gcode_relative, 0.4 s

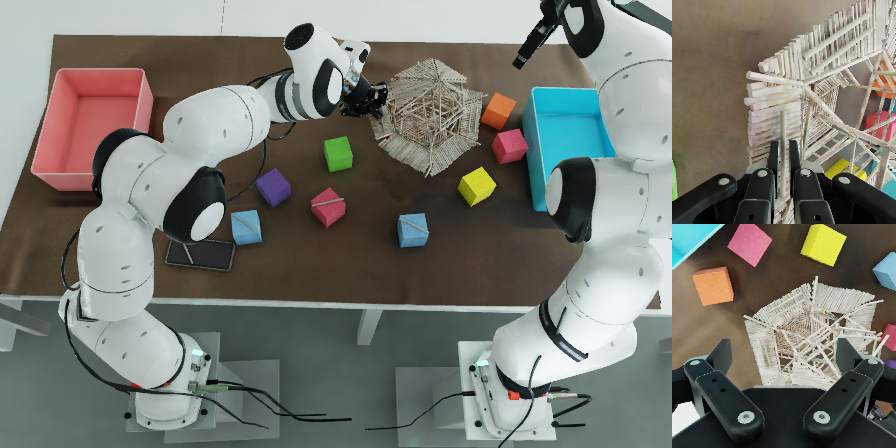R 595 -382 338, -10 22 -97, -79 58 21, 88. L 581 -81 145, 11 -52 -85, 17 -83 53, 10. Camera -175 9 1197, 39 0 -92, 3 -100 1

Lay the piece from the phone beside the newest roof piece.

T2 G91 G1 X-25.5 Y48.6 Z11.2 A0.9 B2.9 C0.5 S36.0
